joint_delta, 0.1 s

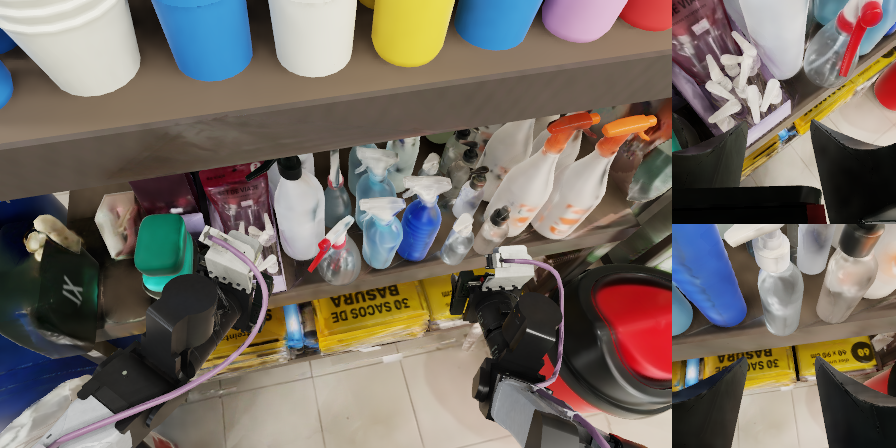R joints -15 82 15 47 -21 -7, 346 -262 77, 94 13 -31, 13 -99 -1, 57. L joints -29 51 29 -3 -9 -3, 281 100 164, 86 -31 -41, -35 -94 -2, 54. Camera 20 -30 816, 49 1 -87, 6 -100 2

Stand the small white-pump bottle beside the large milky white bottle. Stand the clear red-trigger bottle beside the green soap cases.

R500500500500500500501 L480548538532548513499
